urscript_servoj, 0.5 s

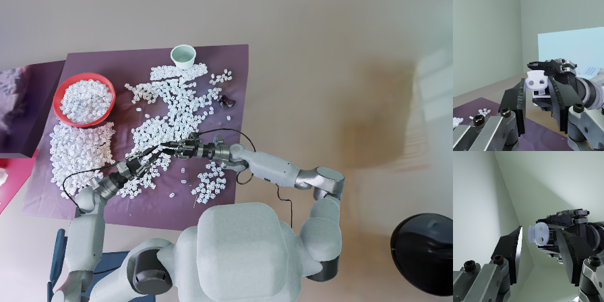R joints -22 66 -47 84 146 -35 -28, 390 233 281, 3 92 38, -29 37 -88, 36. L joints 95 -37 -47 -101 -64 -16 62, 383 248 281, 53 -84 12, -85 -53 5, 21. Camera 34 19 1345, 29 -1 -96, -7 -100 -1
servoj([-0.3902, 1.1592, -0.8155, 1.4691, 2.5527, -0.6043, -0.4905]) # right
rq_move(164) # right
servoj([1.6516, -0.6504, -0.8137, -1.7676, -1.1176, -0.2753, 1.0867]) # left
rq_move(201) # left

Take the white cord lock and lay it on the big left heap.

servoj([-0.3790, 1.0050, -0.8547, 1.5267, 2.4073, -0.6203, -0.5778]) # right
rq_move(163) # right
servoj([1.8348, -0.6459, -1.0521, -1.7610, -1.1633, -0.1895, 1.1159]) # left
rq_move(228) # left
